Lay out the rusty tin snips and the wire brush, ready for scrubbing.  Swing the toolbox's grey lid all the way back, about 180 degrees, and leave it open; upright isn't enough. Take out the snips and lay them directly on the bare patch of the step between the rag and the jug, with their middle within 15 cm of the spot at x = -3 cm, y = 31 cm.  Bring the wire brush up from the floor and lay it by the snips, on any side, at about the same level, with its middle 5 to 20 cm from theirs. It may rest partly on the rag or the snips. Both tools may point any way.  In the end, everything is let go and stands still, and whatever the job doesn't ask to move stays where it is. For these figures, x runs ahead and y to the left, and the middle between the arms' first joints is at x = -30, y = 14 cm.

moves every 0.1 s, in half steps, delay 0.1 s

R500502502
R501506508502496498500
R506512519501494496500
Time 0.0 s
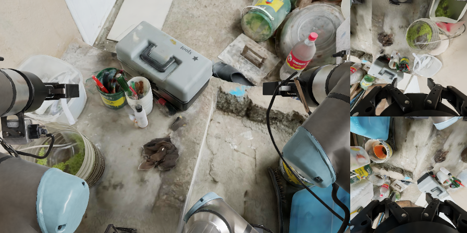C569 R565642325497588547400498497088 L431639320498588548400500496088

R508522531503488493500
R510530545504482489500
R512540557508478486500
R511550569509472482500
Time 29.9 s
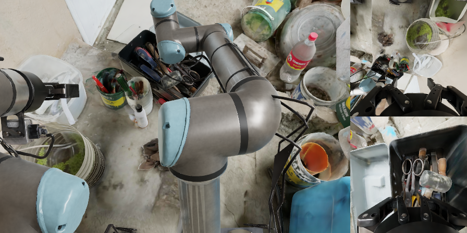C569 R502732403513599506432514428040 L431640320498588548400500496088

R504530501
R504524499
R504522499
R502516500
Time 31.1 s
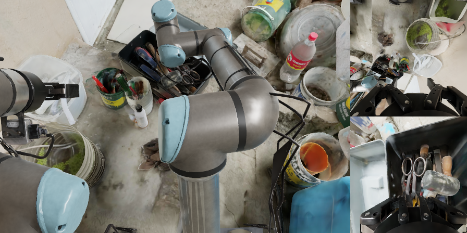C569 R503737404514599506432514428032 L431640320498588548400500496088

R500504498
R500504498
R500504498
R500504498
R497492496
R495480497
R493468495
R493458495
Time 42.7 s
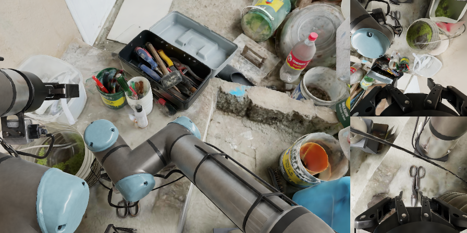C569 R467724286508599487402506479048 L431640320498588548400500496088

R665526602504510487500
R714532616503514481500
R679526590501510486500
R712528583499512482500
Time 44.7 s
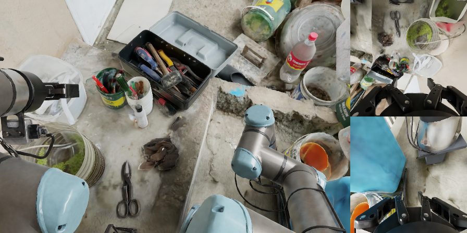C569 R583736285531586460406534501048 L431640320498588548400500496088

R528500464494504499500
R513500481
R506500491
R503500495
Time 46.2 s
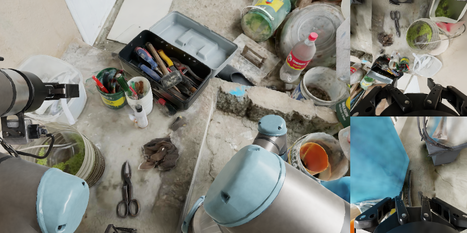C569 R594746280530585456406535503048 L431640320498588548400500496088

R545620466
R538612461
R529598458498504500500
R519580460
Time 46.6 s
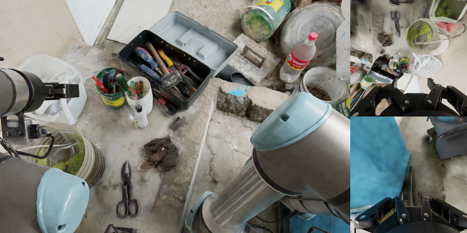C569 R600761276529585455406535505048 L431640320498588548400500496088

R512558467
R506538479
R504522487
R501512494
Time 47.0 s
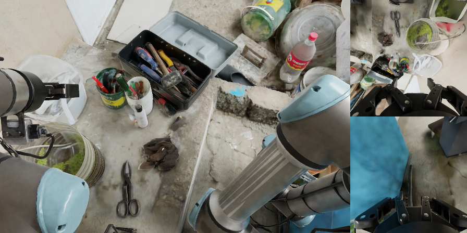C569 R602768272529584455406535505048 L431640320498588548400500496088

R499506496
hold
hold
hold
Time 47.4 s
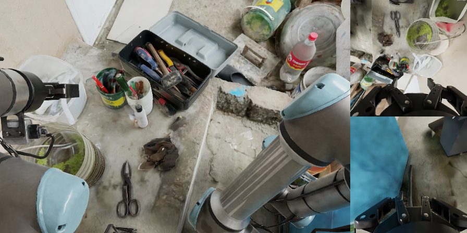C569 R602769272529584455406535506048 L431640320498588548400500496088

R504508497500502500477
R507514495500502500477
R510522490500502500477
R512528488
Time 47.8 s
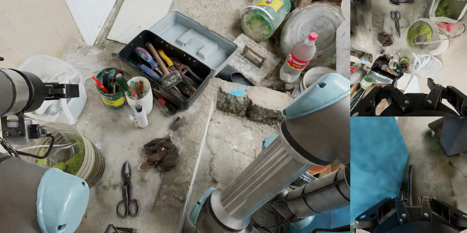C569 R602770271528584454406535506041 L431640320498588548400500496088

R512530486500500500492
R512530486
R510528486
R508524488
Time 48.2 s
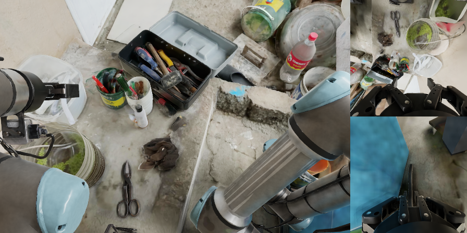C569 R604773270528584454406535506025 L431640320498588548400500496088

R506518491
R505514493
R503510495500500500475
R501506496500500500475
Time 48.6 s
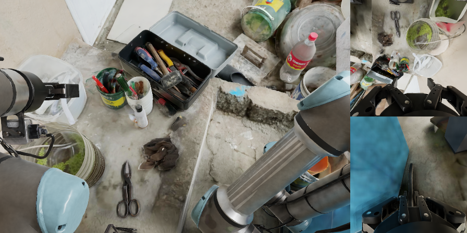C569 R604776268528584454406535506025 L431640320498588548400500496088

R500504498500500500475
hold
R500502500500500500485
R500500500500500500486
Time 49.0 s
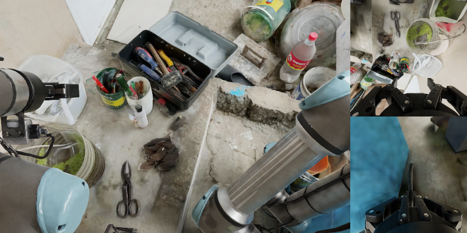C569 R605776268529584455407535506015 L431640320498588548400500496088

R500500500500500500486
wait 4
R496490501
R492478501
R492478501
R487470504
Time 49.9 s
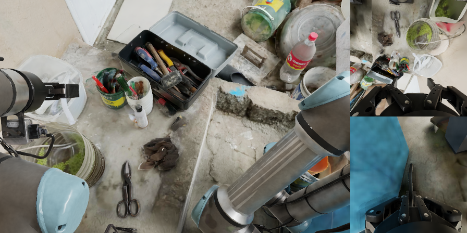C569 R604775268529584454406535506013 L431640320498588548400500496088

R483468505500500500488
R479462506500500500488
R477460506500500500488
R475458509
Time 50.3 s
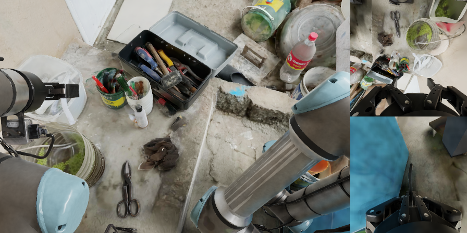C569 R602772268529584454407535506012 L431640320498588548400500496088

R479464508
R485474505
R491484504
R494490503
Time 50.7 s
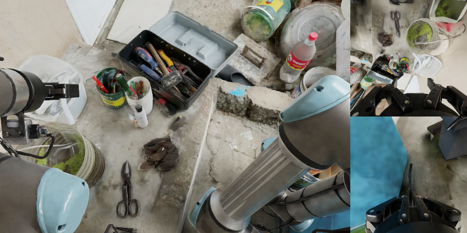C569 R600767269529584454407535506012 L431640320498588548400500496088

R496496503
R496498503
hold
hold
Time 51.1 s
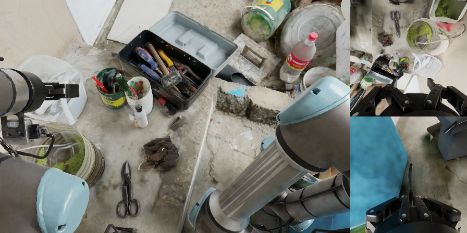C569 R600767269529584454407535506012 L431640320498588548400500496088

hold
R499498504
R496498511
R490494524503498504490
R485490539505498505490
R475484555506498509490
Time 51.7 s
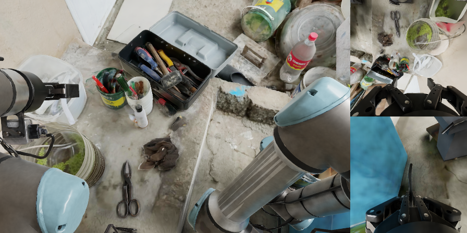C569 R599766270528584454406534506012 L431640320498588548400500496088

R465476567506496511490
R453464578506496513490
R440452584506496513490
R426438587507496515490
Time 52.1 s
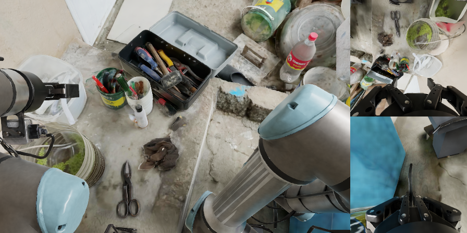C569 R595764278525587457405530505012 L431640320498588548400500496088

R413424583505496517490
R398410577503496518490
R386396567503496518490
R376384555501498518490
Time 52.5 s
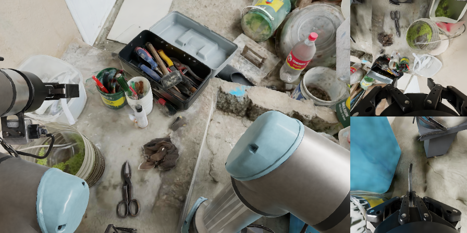C569 R585756288520589459403523504012 L431640320498588548400500496088

R369374540499498518490
R366368524497498519490
R365364508497498517490
R371366493497500515490
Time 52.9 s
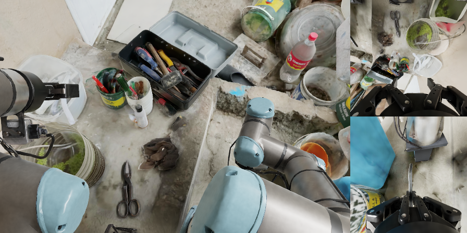C569 R570741293513590459401516503012 L431640320498588548400500496088

R378372479496500513490
R389382471496500511490
R404398466496500511490
R423416469496500509490
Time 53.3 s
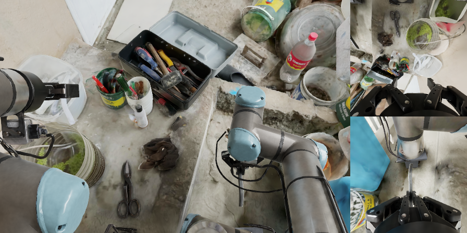C569 R555726291508590458401510503012 L431640320498588548400500496088

R445438475497500507490
R465460484
R480476491
R489486496
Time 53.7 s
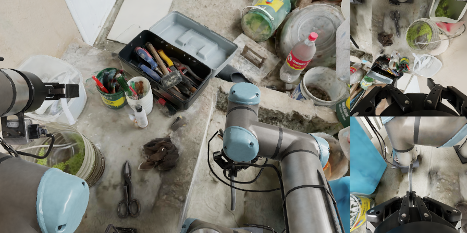C569 R547718288505590456400507503012 L431640320498588548400500496088

R496492499
R498496502
hold
hold
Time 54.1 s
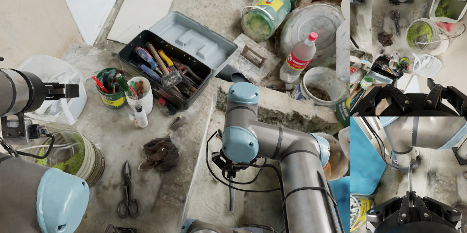C569 R546717288505590456400507503012 L431640320498588548400500496088

hold
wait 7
R489502498
R461510497502498500490
R415520493502496502490
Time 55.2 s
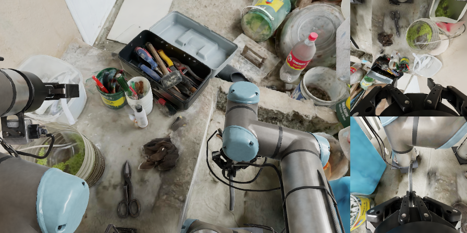C569 R546717288505590456400507503012 L431640320498588548400500496088

R363532482505494503490
R314544461505494505490
R279550434503492508490
R259552401501492508490
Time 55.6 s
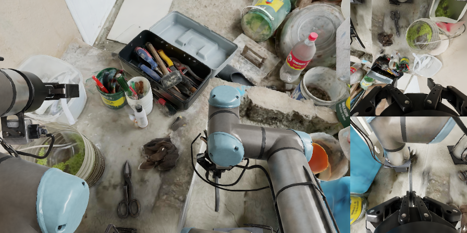C569 R532720287505591458400506501012 L431640320498588548400500496088

R311540412499494508490
R317538387497492507490
R330534370495492507490
R337532355493492505490
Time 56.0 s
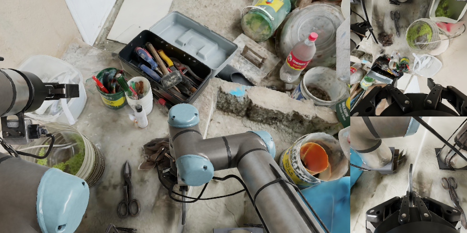C569 R506725277503591459400503497012 L431640320498588548400500496088

R360528355493494505490
R394522377492494503490
R431514413494496501490
R462510446
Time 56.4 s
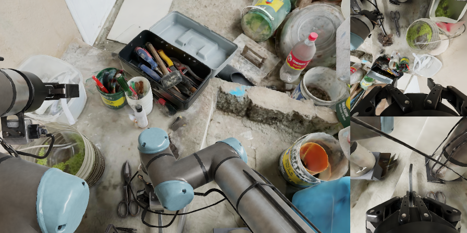C569 R489729261503590457400500494012 L431640320498588548400500496088

R480506469
R491504483
R496502491
R499502494
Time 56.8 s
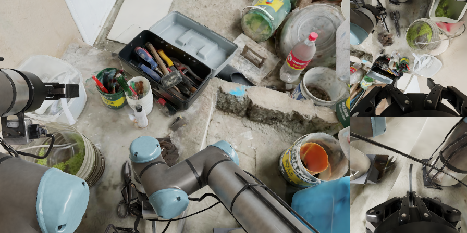C569 R485729256503590456400500494012 L431640320498588548400500496088

R499500496
R499500496
R499500496
R499500496
R501500496
R501500496
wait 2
R500516498
R500542498
R500556500
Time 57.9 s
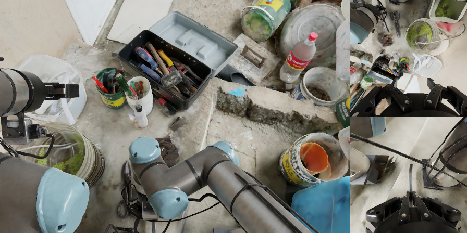C569 R485730256503590456400500494012 L431640320498588548400500496088

R500550500
R500536500
R500520500
R500510500
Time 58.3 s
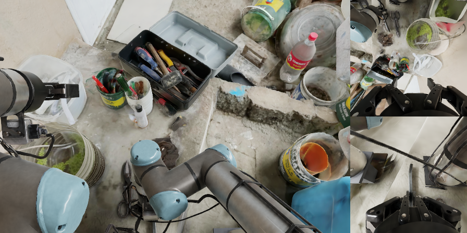C569 R485736255503590456400500494012 L431640320498588548400500496088

R500504500
hold
hold
hold
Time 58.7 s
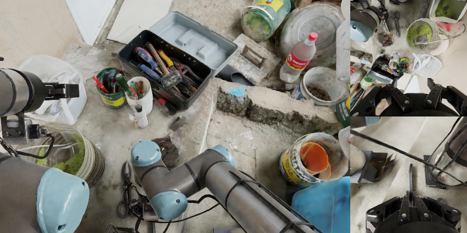C569 R485737255503590456400500494012 L431640320498588548400500496088

R500496500500502502522
R500494502500502502522
R500494502502502502522
R500494502500500500522
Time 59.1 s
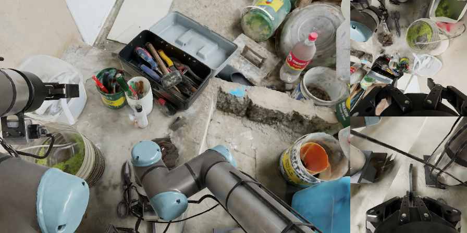C569 R485737255503590456400500494017 L431640320498588548400500496088

R500484500500500500512
R500472500
R500462502
R498454502
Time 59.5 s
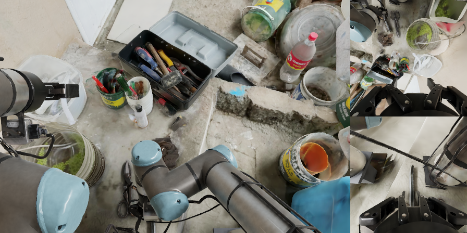C569 R486735255503590455400500494034 L431640320498588548400500496088

R498454502
R498452502
R500452502
R500450502
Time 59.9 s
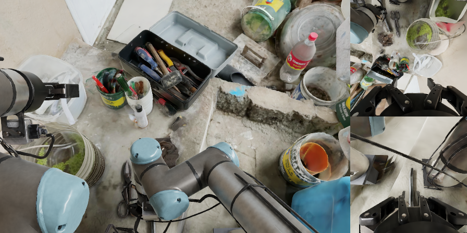C569 R486730255503589455400500494034 L431640320498588548400500496088

R500450502
R500448502
R500448502
R500452502
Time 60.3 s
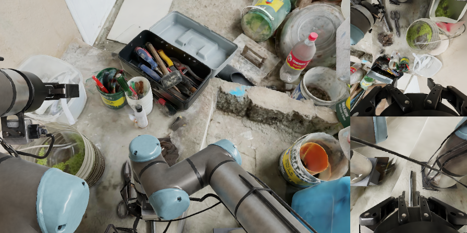C569 R486724255503589455400500494034 L431640320498588548400500496088

R498464502
R498476502
R498486502
R500492502
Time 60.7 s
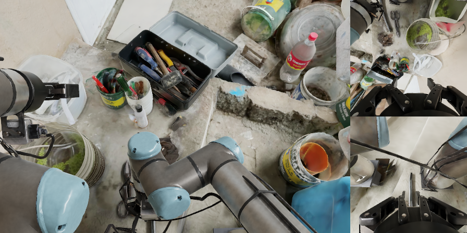C569 R486720255503589455400500494034 L431640320498588548400500496088

R500496502
hold
hold
hold
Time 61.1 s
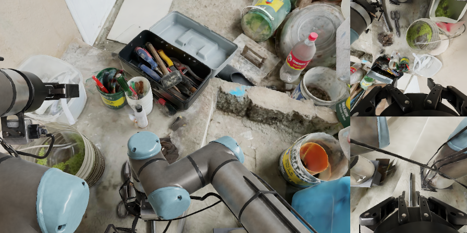C569 R486719255503590455400500494034 L431640320498588548400500496088

hold
hold
hold
hold
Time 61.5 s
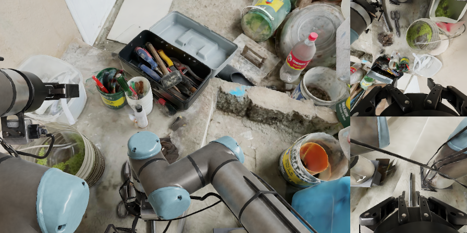C569 R486719255503590456400500494034 L431640320498588548400500496088

hold
hold
hold
hold
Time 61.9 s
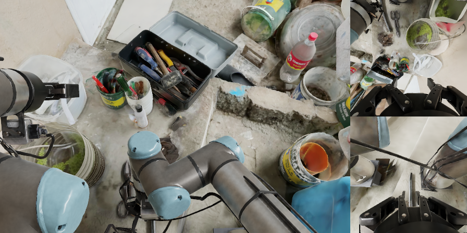C569 R486719256503590456400500494034 L431640320498588548400500496088

hold
hold
hold
hold
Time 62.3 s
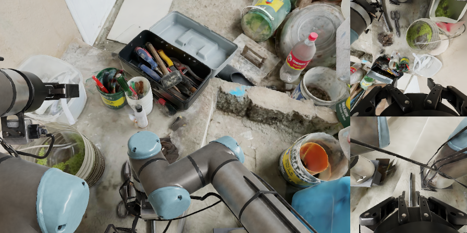C569 R486719256503590456400500494034 L431640320498588548400500496088

done
